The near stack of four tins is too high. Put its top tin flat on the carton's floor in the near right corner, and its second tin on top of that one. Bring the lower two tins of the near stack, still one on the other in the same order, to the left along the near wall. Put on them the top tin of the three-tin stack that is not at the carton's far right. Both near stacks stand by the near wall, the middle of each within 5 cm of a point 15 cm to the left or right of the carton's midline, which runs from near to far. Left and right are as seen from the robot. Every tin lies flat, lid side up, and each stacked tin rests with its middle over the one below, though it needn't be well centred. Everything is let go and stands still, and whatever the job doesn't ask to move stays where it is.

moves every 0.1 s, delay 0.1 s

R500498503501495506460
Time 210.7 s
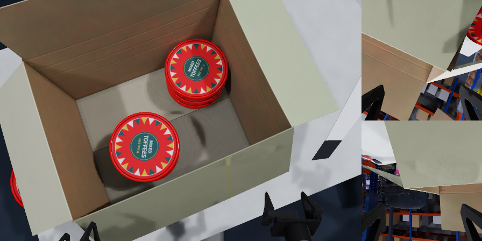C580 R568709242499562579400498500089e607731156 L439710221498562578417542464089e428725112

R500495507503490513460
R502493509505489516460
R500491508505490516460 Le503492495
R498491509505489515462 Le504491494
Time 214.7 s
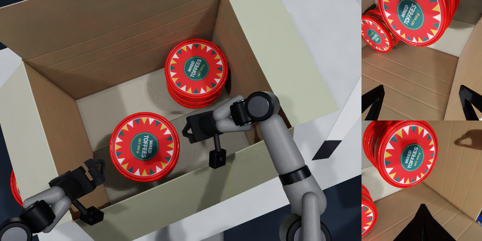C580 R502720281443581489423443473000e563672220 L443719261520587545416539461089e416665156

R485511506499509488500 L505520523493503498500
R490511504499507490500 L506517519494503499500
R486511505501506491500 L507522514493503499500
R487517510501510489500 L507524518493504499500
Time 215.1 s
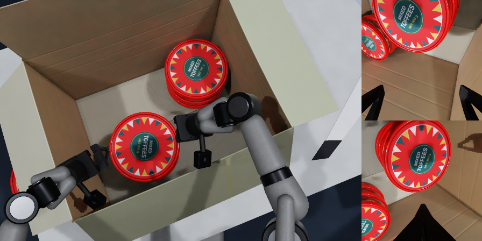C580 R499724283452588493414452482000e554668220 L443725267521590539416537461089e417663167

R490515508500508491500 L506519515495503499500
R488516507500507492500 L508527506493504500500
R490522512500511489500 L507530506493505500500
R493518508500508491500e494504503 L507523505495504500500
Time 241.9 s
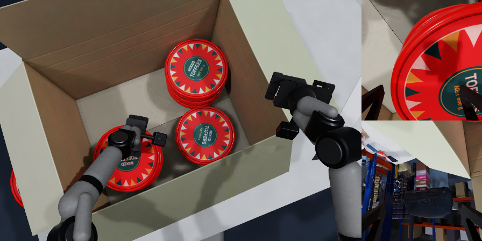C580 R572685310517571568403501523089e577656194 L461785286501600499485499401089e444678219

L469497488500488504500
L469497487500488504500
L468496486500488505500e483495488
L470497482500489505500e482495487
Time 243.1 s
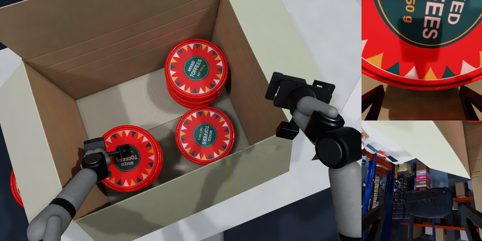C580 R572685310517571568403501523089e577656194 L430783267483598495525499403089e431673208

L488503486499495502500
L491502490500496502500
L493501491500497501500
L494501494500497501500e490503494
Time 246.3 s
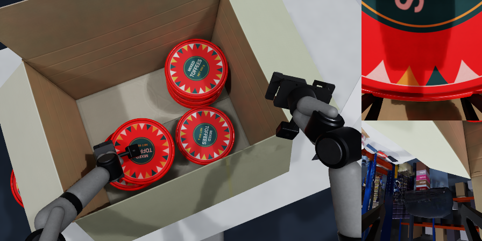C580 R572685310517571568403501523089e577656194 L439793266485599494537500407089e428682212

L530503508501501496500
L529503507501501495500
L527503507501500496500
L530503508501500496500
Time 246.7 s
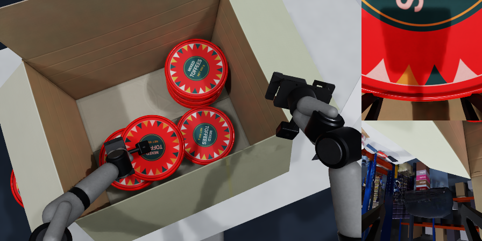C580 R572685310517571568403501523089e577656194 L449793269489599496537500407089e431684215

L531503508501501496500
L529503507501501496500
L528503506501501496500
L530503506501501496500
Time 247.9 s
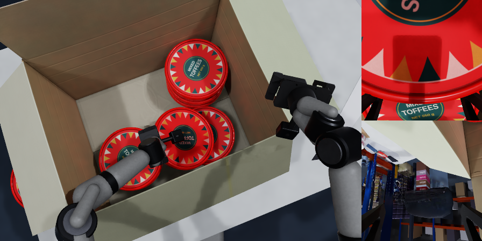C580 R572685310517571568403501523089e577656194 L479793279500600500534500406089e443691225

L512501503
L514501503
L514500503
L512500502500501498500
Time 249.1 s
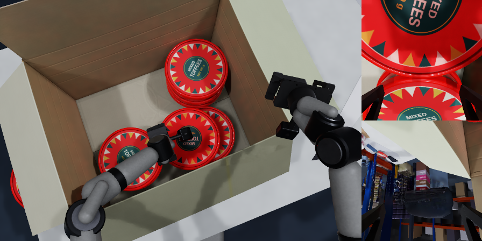C580 R572685310517571568403501523089e577656194 L487794281502600500534500406089e447693227

hold
hold
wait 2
L494514499
L488528497500501501500
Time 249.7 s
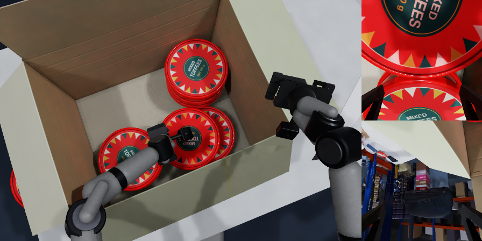C580 R572685310517571568403501523089e577656194 L487794281502600500534500406089e447694227

L485537495500503501500
L489532496
L497523499
L500513501
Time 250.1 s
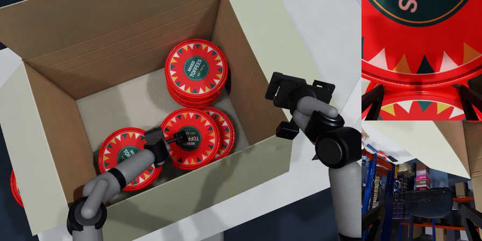C580 R572685310517571568403501523089e577656194 L483806279502600499533498406089e446700228

L500507501
L510504508501504499500
L520502515502507498500
L527501516502509497500
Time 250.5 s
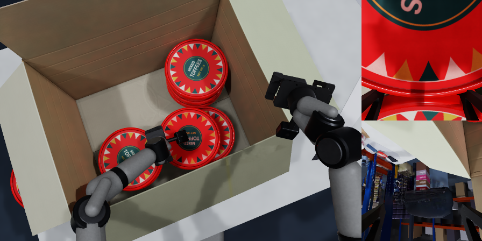C580 R572685310517571568403501523089e577656194 L484808282501600500531500405089e448702229

L529501513501509496500
L524501509500507496500
L520501507500506497500
L518501505500505497500
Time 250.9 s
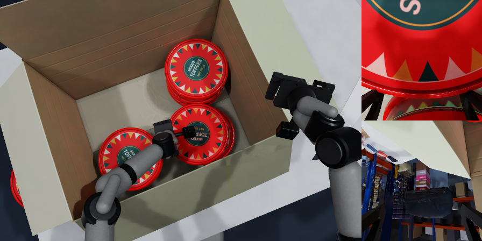C580 R572685310517571568403501523089e577656194 L491808288504600502522501402089e454704231

L517500505501505497500
L516500505501504497500
L514500505501504498500
L513500504501504498500
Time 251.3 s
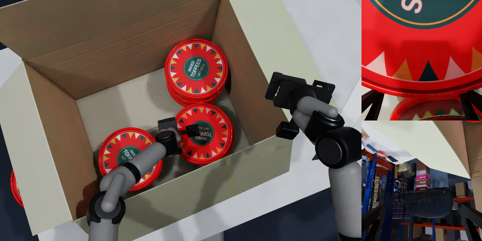C580 R572685310517571568403501523089e577656194 L494808290506600502519500402089e456705231

L511500502500503498500
L511500502
L511500502
L512499502
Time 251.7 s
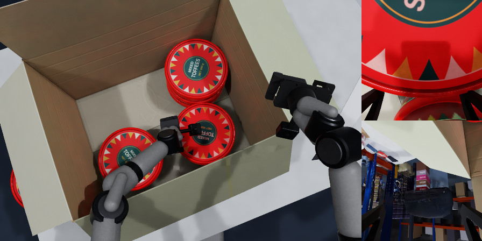C580 R572685310517571568403501523089e577656194 L496808292507600502518500402089e458706231

L510499500
L507500499
L505500500
L504500500
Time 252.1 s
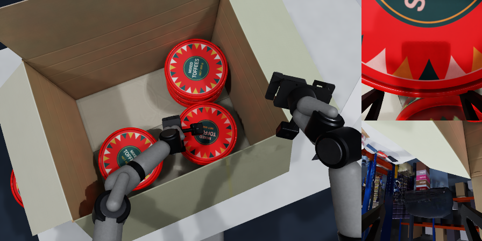C580 R572685310517571568403501523089e577656194 L498808292507600502517500401089e459706232

L505500500
L504500500
L504500499
L503500499
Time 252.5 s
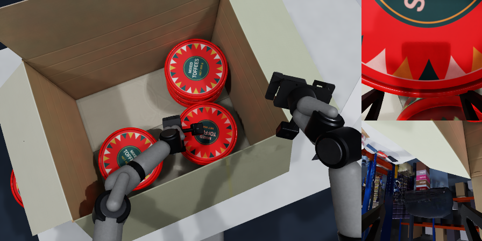C580 R572685310517571568403501523089e577656194 L498808292508600502517500401089e459706232

hold
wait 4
L496482499
L492464498
L485452501
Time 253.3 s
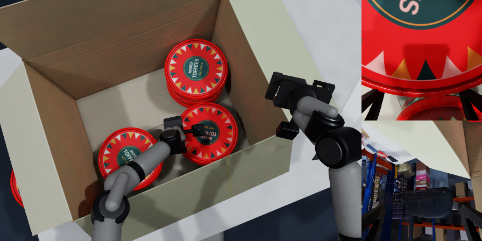C580 R572685310517571568403501523089e577656194 L500805290509600501515500401089e458704231

L474453504501498502500
L478462503500502496500
L487468502498508490500
L491470501498511488500
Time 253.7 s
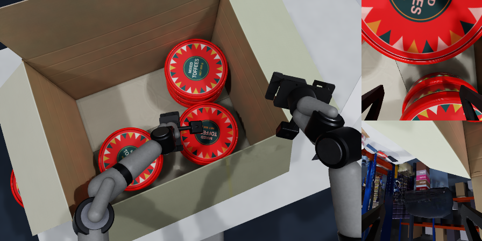C580 R572685310517571568403501523089e577656194 L497788291516599501509499400089e451691228

L490469501499511489500
L491466502500512488500
L491466502501512488500
L489469500501513490500
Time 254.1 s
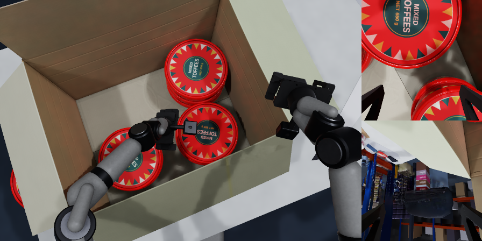C580 R572685310517571568403501523089e577656194 L498776291534594494489497401089e442687224

L489470498502514491500
L489469499503514491500
L487469500503513491500
L487471500504514492500
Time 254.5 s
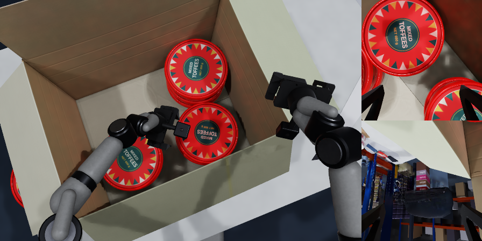C580 R572685310517571568403501523089e577656194 L497763289547587487467504406089e436685220

L485473500506514494500
L483477499506514495500
L484477499506514495500
L484478500508513495500
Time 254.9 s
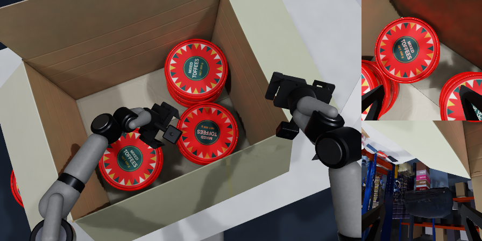C580 R572685310517571568403501523089e577656194 L496750288553583483446517418089e433684218

L484480500509513496500
L483481500510513497500
L483480501510512497500
L487490501506506499500
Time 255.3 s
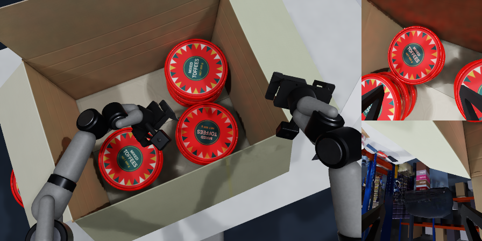C580 R572685310517571568403501523089e577656194 L493741288556581483431533435089e431684218

L490500502
L493503501
L494503501
L494502501
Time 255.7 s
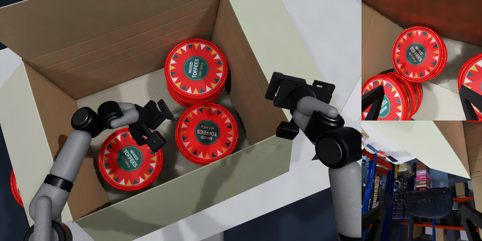C580 R572685310517571568403501523089e577656194 L491738288556581484429536439089e430684218

L494502501
L494502501
L496502501
L498501500
hold
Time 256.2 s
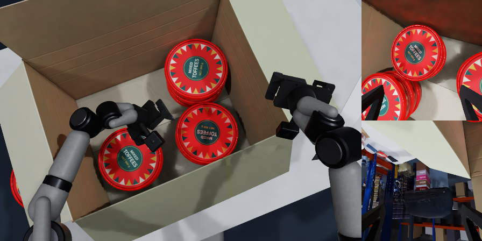C580 R572685310517571568403501523089e577656194 L490739288555582484430536438089e430684217

hold
hold
hold
L497493500505506499469
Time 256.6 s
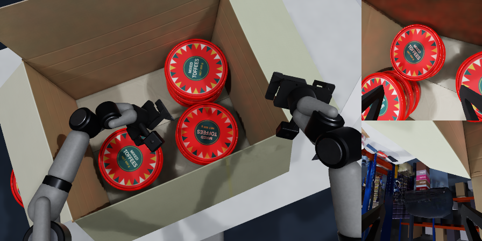C580 R572685310517571568403501523089e577656194 L490739288555582484430535438089e430684217

L494486500511511498469
L492481502514513497482
L491482502514512498500
L491482503515511497500
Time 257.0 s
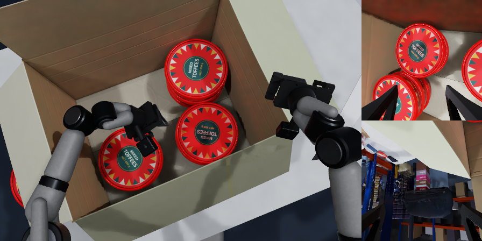C580 R572685310517571568403501523089e577656194 L487734288554583487422544456056e429684217

L492482502515511497500
L491480504516510497500
L491480505516510497500
L490479507517509496500
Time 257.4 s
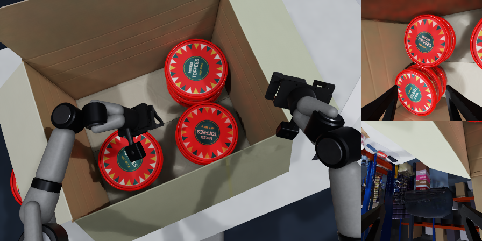C580 R572685310517571568403501523089e577656194 L484727289555583497418553480056e428683216

L489479509517507496500
L487479511517505495500
L488478511517505493500
L484479512517503492500
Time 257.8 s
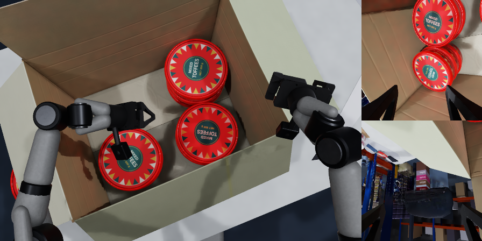C580 R572685310517571568403501523089e577656194 L479717294560579514420560503056e424685215

L480482512516501492500
L478484511515499491500
L477485510515498490500
L474487508515496490500
